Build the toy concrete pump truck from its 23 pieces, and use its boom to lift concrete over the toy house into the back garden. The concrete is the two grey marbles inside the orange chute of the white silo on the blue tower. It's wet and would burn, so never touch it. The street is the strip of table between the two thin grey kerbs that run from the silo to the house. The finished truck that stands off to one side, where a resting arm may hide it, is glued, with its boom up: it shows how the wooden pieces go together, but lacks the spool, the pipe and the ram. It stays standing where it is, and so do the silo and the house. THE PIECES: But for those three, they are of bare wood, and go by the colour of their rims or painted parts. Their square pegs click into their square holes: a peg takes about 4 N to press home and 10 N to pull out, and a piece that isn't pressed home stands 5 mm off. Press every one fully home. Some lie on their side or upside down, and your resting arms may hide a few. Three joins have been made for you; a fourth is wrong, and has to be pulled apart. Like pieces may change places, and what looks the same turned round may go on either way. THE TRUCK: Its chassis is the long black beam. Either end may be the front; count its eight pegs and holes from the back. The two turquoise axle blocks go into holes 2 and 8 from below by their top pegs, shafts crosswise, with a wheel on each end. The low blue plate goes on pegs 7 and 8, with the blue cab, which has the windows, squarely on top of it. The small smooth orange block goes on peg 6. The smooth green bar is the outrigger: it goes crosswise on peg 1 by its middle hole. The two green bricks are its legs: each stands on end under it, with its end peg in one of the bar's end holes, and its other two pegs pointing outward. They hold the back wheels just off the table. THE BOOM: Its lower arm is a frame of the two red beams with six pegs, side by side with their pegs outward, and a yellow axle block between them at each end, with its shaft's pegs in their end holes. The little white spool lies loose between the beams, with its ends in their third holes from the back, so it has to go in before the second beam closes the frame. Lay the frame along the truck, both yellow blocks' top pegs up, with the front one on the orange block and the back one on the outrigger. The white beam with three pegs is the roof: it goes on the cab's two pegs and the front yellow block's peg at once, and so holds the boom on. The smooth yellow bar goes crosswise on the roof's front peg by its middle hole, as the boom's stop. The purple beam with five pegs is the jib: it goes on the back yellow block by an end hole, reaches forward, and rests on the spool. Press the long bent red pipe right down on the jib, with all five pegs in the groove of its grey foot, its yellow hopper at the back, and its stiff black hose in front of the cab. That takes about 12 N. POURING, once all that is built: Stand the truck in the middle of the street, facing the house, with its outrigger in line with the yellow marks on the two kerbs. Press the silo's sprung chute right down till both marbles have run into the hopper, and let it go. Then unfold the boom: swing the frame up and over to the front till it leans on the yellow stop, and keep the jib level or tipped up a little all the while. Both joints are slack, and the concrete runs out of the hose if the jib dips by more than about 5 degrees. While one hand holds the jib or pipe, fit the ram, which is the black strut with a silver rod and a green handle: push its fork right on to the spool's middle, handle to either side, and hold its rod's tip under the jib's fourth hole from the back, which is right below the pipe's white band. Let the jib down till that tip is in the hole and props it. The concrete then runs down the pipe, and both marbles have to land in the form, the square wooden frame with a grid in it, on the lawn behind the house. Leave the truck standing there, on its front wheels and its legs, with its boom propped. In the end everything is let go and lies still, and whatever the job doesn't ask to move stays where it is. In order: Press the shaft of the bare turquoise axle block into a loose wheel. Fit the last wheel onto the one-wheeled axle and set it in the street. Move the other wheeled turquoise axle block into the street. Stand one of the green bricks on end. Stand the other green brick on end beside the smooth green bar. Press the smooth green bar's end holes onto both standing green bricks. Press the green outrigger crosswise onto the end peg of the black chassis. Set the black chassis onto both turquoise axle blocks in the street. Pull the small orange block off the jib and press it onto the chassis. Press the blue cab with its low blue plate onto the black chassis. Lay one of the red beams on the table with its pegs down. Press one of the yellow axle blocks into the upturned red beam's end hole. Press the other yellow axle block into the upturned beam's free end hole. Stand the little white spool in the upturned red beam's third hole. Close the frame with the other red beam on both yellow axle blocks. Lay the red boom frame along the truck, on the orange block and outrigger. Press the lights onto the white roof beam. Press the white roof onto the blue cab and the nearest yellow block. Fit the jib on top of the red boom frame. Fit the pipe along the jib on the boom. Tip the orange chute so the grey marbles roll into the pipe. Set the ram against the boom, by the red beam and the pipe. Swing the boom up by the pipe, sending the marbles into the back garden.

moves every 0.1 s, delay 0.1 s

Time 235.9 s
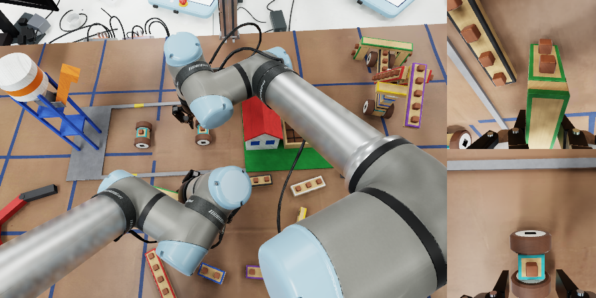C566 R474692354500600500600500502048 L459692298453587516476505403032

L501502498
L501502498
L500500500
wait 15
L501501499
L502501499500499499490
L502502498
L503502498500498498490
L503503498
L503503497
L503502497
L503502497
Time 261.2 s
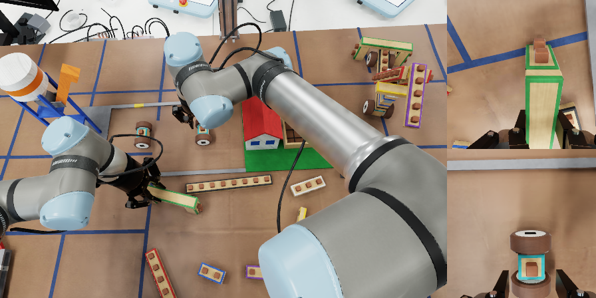C566 R474692354500600500600500502048 L448690301533594491527500596031

L500503499
L500502500
hold
L500500500
hold
L500499500
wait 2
R503500495500500500535 L500495500
R506500490500499500535 L500490500
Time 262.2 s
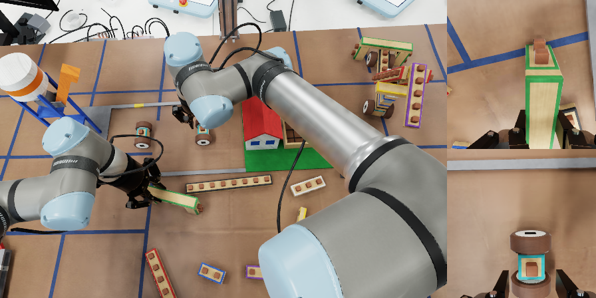C566 R474692354500600500600500502048 L448690301533594491527500596031

R507500490500499500535 L500490500
R508499487500499500535 L499489501
R510499485500499500522 L498489501501498500490
R511499482500499500506 L497489501
R512500481 L497489501501497500490
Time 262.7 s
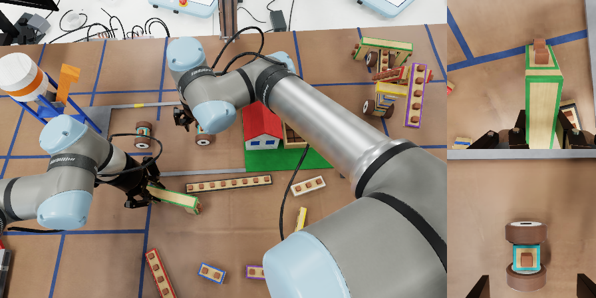C566 R476692350500600499600500503083 L448688301533594490526501596031

R513500480 L497489501501497500490
R513500479 L497489500500496500490
R512499482 L497490500500497500490
R511499482 L496491500500496500490
R512499481 L495492501500495500490
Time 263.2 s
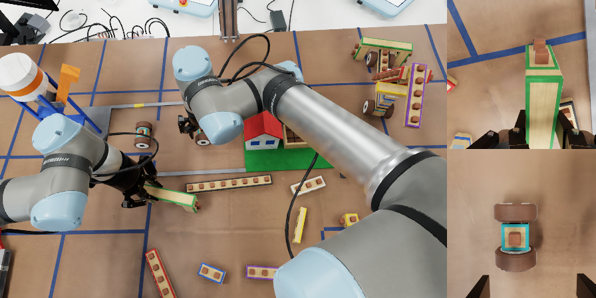C566 R479692344500600499600500504083 L447685301533594492523500597031

R512499481500499500500 L493493501501493500490
R513499480 L493494501501492500490
R513500479 L492496500501492500490
R513500479 L492496499500492500490
R513500479500499500500 L492496499500492500490
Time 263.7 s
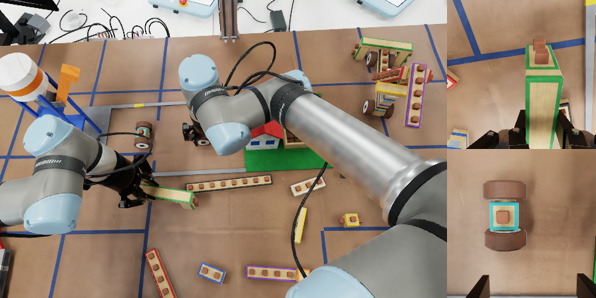C566 R482692338500600499600500505083 L445683301533594494517500599031

R511499482 L493496499500493500490
R511499482 L493496499500493500490
R511499482 L493497500500492500490
R512500481501499500500 L492497500501492500490
R513500480 L492497500501491500490
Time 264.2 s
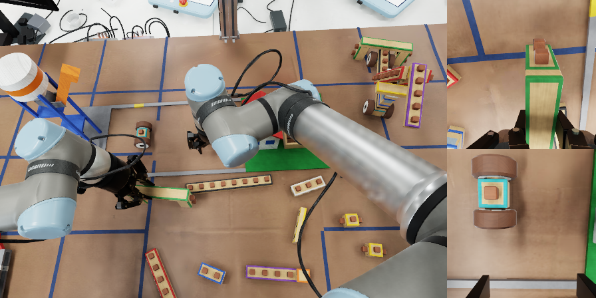C566 R486693332500600499600500505083 L442682301534594497509500600031

R513500479 L491497499501491500490
R514500479 L491497499500491500490
R513499479500499500500 L491496499500491500490
R512499482 L492497499500492500490
R512499482 L492497500500492500490
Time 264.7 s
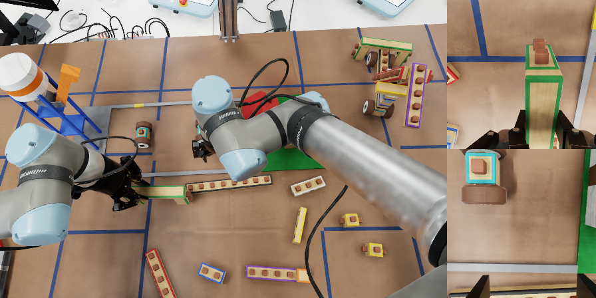C566 R489693326500600500600500506083 L440681301534594500500500600031

R512500481 L492497500501492500490
R512500480500499500500 L491496500501491500490
R512500480 L491496499501490500490
R513500479 L490496499500490500490
R513500479500498500500 L490496499500490500490
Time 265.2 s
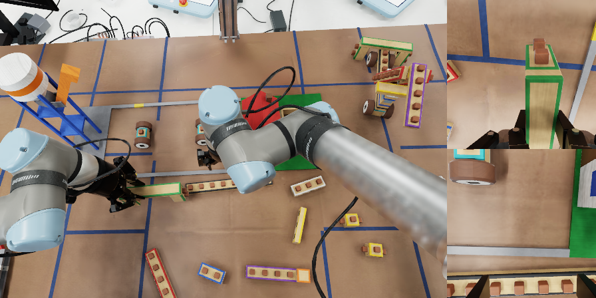C566 R492693320500600499600500507083 L437681300533594503491500600031

R511500482 L491497499500491500490
R510499483 L488496499500488500490
R510499484 L485495499501484500490
R509499485 L482494499501482500490
R507500489 L480493499501480501490
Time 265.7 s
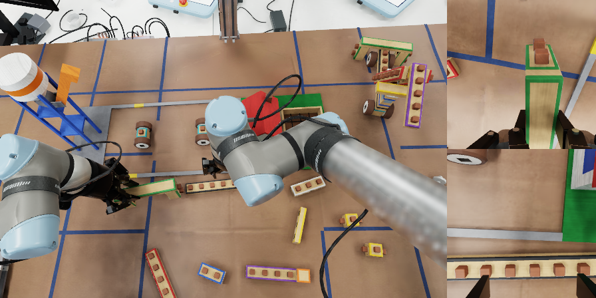C566 R496693314500600499600500509083 L434680300533594507479500598031

R505500493 L478492498501478501490
R503500496 L479493498500478501490
R502500498 L478493498500478500490
L477493498500478500490
L478493498501478500490
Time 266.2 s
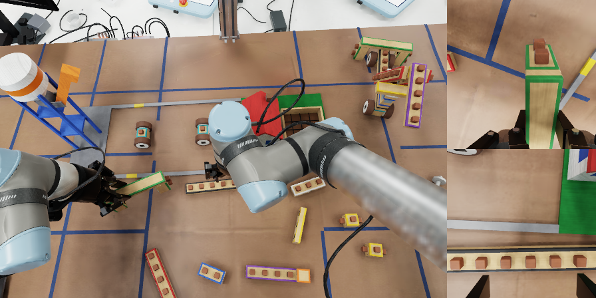C566 R497693312500600499600500509083 L428677300530594515458499591031

L477493498501478500490
L477492498501477500490
L478493498501478500490
L477493498500478501490
L477493498500478501490
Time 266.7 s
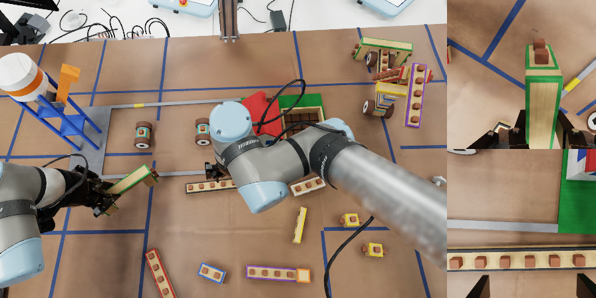C566 R497693312500600499600500509083 L421675299526594522438499579031

L477493498500478501490
L477492498501478500490
L477492498501477500490
L478493498501478500490
L477493497501478500490
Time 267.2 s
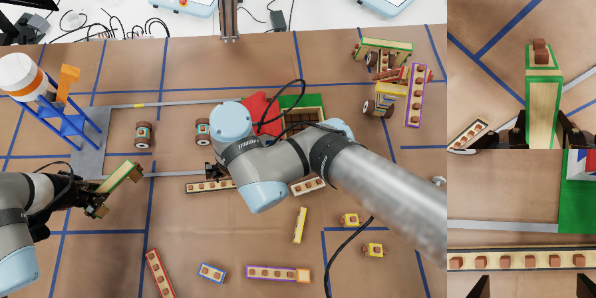C566 R497693312500600499600500509083 L414673299520594527422498563031

L477493497500478500490
L477493497500478500490
L478493498500478501490
L479493498500479501490
L480493498501480501490
